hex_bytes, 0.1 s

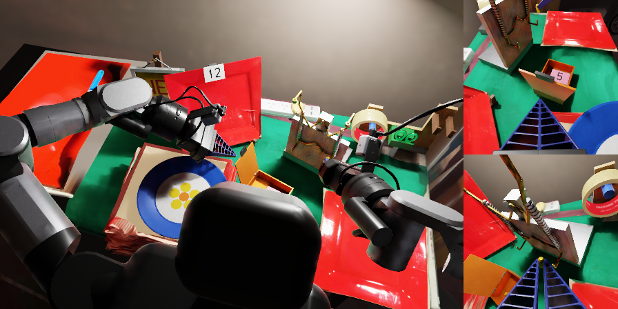R 231 697 456, -14 49 86, 92 38 -6, 9. L 3 728 496, 83 54 -13, -15 0 -99, 0. Camera 843, 0 83 56, 100 0 0

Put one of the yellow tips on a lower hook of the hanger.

7F7812805853828723FFF800800800800800800FFF
